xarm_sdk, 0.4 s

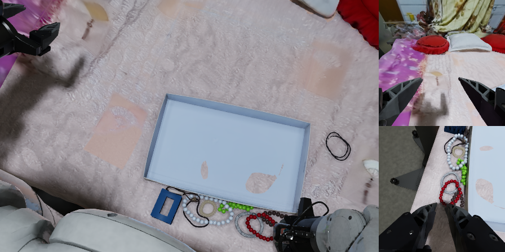R 172 -398 47, -7 33 -94, 97 23 1, 22. L 369 210 239, 82 -9 -56, -11 -99 0, 79. Camera 56 -235 942, 29 12 -95, 37 -93 0
right.set_servo_cartesian([171.7, -397.6, 46.7, 179.7, -19.7, 103.6])
right.set_gripper_position(238)
left.set_servo_cartesian([369.1, 209.8, 239.1, 179.9, -56.1, -6.4])
left.set_gripper_position(850)

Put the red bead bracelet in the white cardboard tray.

right.set_servo_cartesian([166.4, -381.6, 20.2, 179.6, -20.2, 102.6])
right.set_gripper_position(230)
